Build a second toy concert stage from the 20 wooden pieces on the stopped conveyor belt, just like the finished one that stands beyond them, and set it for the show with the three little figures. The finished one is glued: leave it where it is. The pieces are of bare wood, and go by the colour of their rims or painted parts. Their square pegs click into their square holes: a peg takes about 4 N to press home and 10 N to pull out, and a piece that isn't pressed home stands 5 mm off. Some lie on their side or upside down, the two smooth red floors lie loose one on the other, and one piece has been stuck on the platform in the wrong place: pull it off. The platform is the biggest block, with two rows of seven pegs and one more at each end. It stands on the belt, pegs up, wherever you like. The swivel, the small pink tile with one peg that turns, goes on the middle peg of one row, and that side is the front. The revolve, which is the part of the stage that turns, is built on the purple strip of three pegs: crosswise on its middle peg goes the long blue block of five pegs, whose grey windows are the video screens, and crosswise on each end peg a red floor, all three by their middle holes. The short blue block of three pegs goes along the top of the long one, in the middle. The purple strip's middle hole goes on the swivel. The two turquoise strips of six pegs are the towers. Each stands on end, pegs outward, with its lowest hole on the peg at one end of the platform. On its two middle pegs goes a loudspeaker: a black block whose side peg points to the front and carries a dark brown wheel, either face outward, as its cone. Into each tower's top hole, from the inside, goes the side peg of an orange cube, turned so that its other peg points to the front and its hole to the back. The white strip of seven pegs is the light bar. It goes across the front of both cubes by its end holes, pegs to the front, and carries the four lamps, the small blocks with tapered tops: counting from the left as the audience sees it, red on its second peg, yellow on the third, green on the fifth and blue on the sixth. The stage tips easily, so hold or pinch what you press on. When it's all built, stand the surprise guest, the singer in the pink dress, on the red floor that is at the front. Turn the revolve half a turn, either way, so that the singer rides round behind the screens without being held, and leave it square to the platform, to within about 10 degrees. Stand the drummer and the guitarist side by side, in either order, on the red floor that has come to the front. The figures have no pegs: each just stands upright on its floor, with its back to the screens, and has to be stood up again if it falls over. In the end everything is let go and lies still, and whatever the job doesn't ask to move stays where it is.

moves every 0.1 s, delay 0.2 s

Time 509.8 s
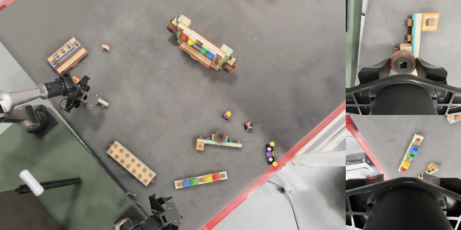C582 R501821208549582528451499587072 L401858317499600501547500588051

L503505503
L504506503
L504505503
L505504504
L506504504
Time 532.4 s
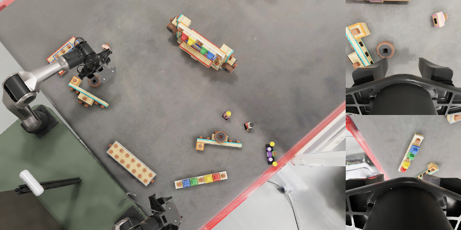C582 R501821208549582528451499587072 L420849348502600503572497570065

L506504508
L505504508
L505504507
L505503507
L505503507
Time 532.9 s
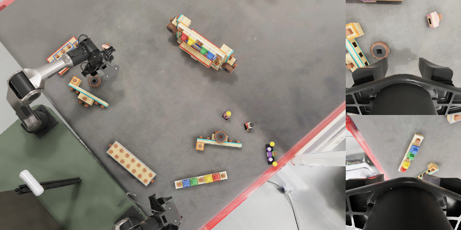C582 R501821208549582528451499587072 L423851350502600502572497570065

L503502505
L501501503
L499500502
L499500502
hold
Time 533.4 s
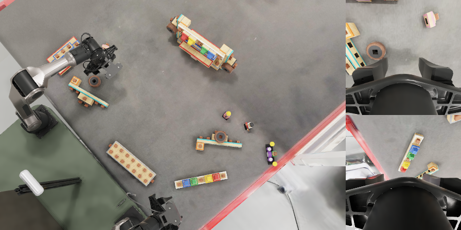C582 R501821208549582528451499587072 L424852352501600502572497570065

hold
hold
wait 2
L494500491501500499505
L487500482501500499505
L479506474
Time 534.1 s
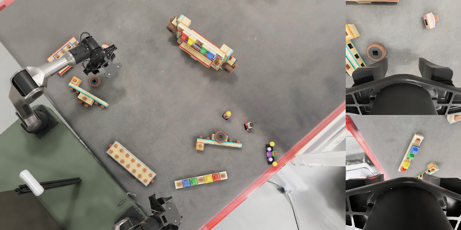C582 R501821208549582528451499587072 L423852352501600502572498569067

L475511472
L476514473501500500500
L481521479
L487525484500499500500
L490526488
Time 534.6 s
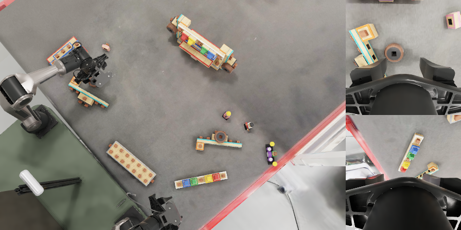C582 R501821208549582528451499587072 L413855341501600501572499569069

L494518493
L498516495
L500515497
L500517497
L499518497
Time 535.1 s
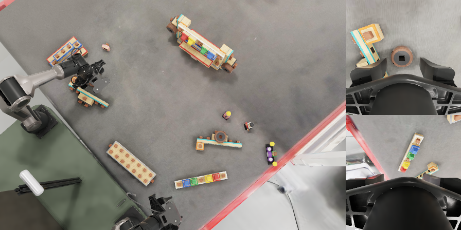C582 R501821208549582528451499587072 L411862339501600502572498570069

L499516497
L499515496
L499515496
L498516496
L498515496
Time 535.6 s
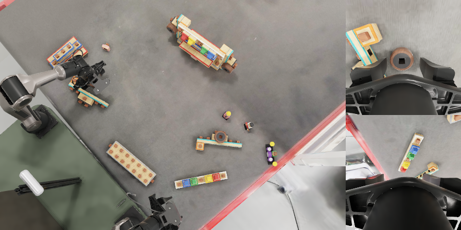C582 R501821208549582528451499587072 L411866339502600502572497570069

L498512496
L498510497
L498508496
L498507496
L498507496
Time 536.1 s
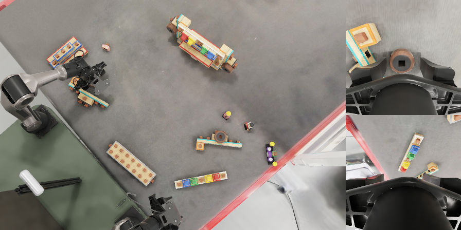C582 R501821208549582528451499587072 L411868339502600502572497570069

L498507496
L498506497
L499504498
hold
hold
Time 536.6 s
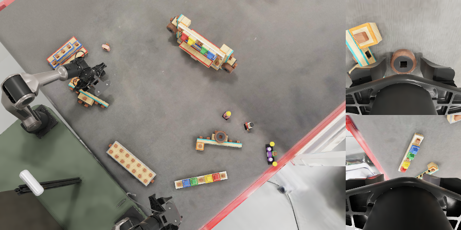C582 R501821208549582528451499587072 L410869338501600502571498570069

hold
hold
L500500500500500501469
L500500500500500501469
L500499500500500501482
L501499501500501500488
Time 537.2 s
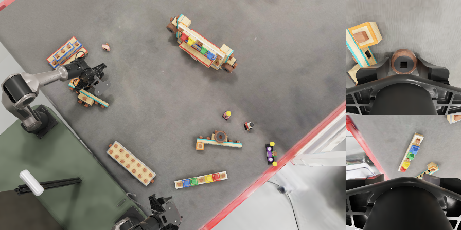C582 R501821208549582528451499587072 L411870338501600502571498570051

L501499502500501500488
L500499501500501500488
hold
hold
hold
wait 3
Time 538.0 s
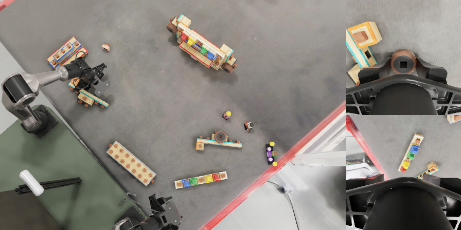C582 R501821208549582528451499587072 L411870338501600502572498570051

L500492500
L500485499
L499474492500497499490
L498465486501494498490
L494466475501489498490
L490470467500486498490
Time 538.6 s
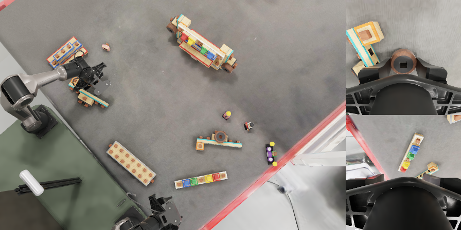C582 R501821208549582528451499587072 L410864336501600502571498571051

L486477465499485499490
L487488473499489500490
L487496476498490501490
L487500478498490501490
L486502478498490502490
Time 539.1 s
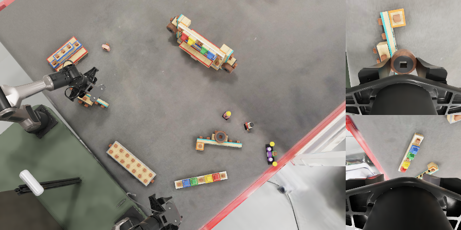C582 R501821208549582528451499587072 L408854326503600504559495581051

L487502481498491502490
L490502485498494502490
L492506489499495501490
L493509491499497501490
L494511492499497501490
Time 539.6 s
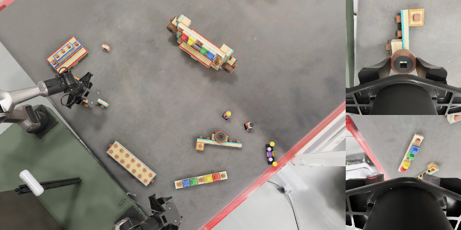C582 R501821208549582528451499587072 L404853320502600503551497586051

L496511494499497501490
L497511495499497500490
L498510495
L498508496
L499506497
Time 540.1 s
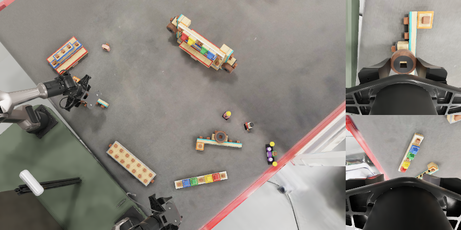C582 R501821208549582528451499587072 L402856318500600502549498587051

L499505497
L499505497
L499505497
L500504498
L500502499
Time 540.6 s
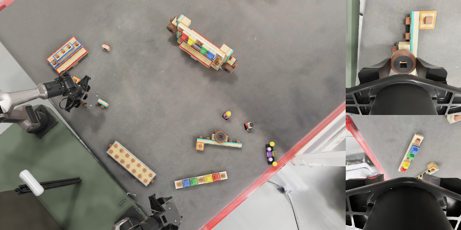C582 R501821208549582528451499587072 L402857317500600502548499587051

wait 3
L500503499
L500504497
L499505499500499501490
L499505501
L500505502
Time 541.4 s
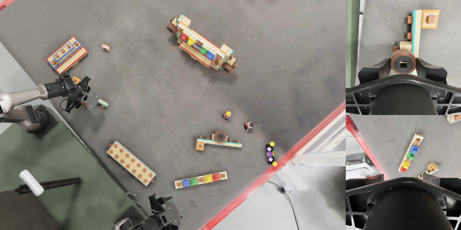C582 R501821208549582528451499587072 L402858317500600501548499588051

L500505502
L502504503
L503505503
L504505504
L505505505
L507505505
L508505506
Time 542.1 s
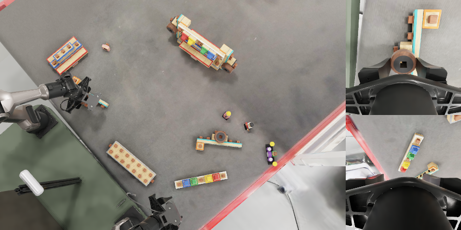C582 R501821208549582528451499587072 L402859317500600501547499588051

L509505506
L510505507
L509506506
L507507506
L507507506
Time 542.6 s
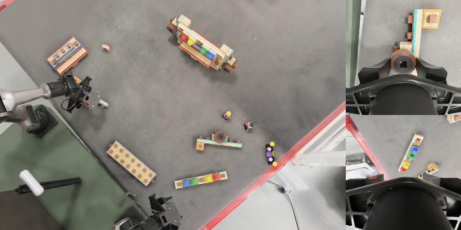C582 R501821208549582528451499587072 L402859317498600500547501588051

L507507505
L503504503
L501501502
L501501502
L501501502
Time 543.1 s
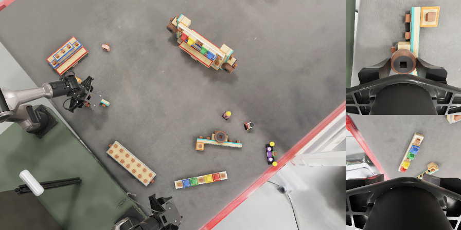C582 R501821208549582528451499587072 L404861318499600501547500588051

L501501502
L501501502
L499502501
L496504499
L495505499
L495504498
L494503498499501502490
L493504497
L492504496499501503490
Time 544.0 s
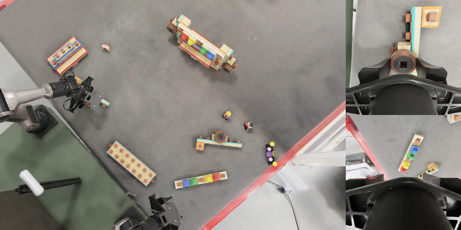C582 R501821208549582528451499587072 L404862318501600502547498588051

L491506496498501503490
L490507496498501504490
L500500500500500500490
hold
L499500499
L499499499
L498498499
L498498499
L499497500
L501496500500500499490
L500496500
L500496500
L500496500
L500497500
L500497500
L500497500
L500497500
L500497500
L500498500
hold
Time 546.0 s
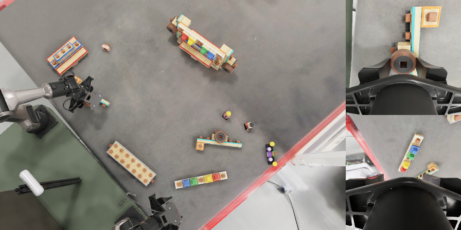C582 R501821208549582528451499587072 L404862318501600502547498588051

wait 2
L497502498500501503490
L494505496500501506490
L493505496500501506490
L493506497501501508490
L492506498502501509490
L493505498502501509490
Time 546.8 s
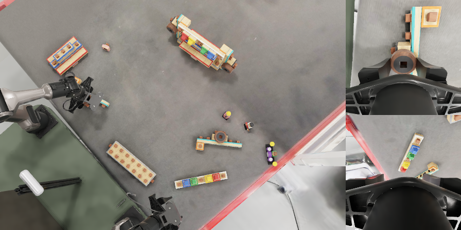C582 R501821208549582528451499587072 L403862317499600502547499588051

L493505498501501509490
L493505498498500503490
L494505499495500498490
L494505499494501495490
L494505498494501493490
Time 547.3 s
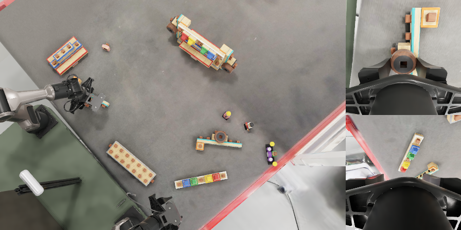C582 R501821208549582528451499587072 L403862317497600503547499588051

L494506498495501495490
L495506497496500497490
L495506497500500504490
L495506497503500509490
L496504498503500508490
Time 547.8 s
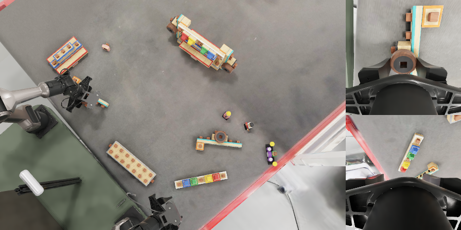C582 R501821208549582528451499587072 L403862317505600498548500588051

L500501500502500505490
L501500501
L502499502501500502490
hold
hold
